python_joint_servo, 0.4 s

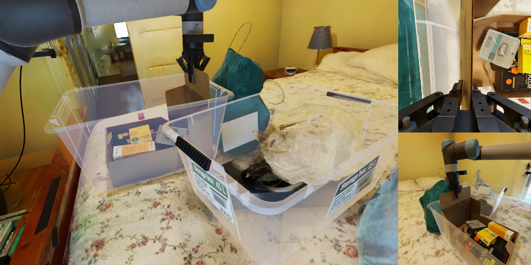R joints -156 -46 44 -83 -89 110, 638 440 289, -10 -2 -100, -99 -6 10, 8. Camera 417 -359 498, 23 85 -47, 95 -31 -9
arm.servo_j([-2.718, -0.801, 0.773, -1.445, -1.551, 1.928])
arm.gripper.move(0.008)

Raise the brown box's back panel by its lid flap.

arm.servo_j([-2.713, -0.850, 0.814, -1.394, -1.529, 1.930])
